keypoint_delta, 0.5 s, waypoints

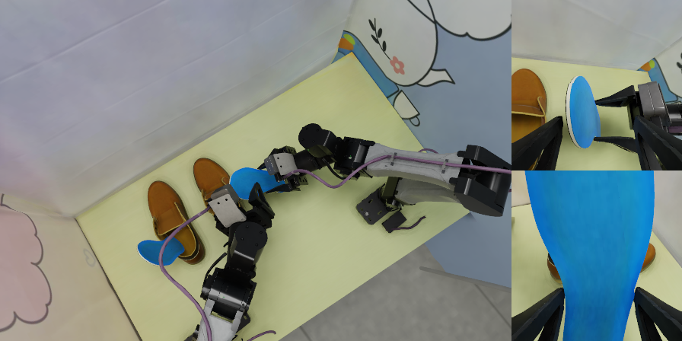R 30 896 121, -83 46 -31, -33 5 94, 60. L -22 790 74, 3 55 84, 81 -50 30, 61. Camera 1051, 0 99 16, 100 0 0

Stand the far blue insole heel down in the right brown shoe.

R500491497489489508493483499 L500508508497503497503497501
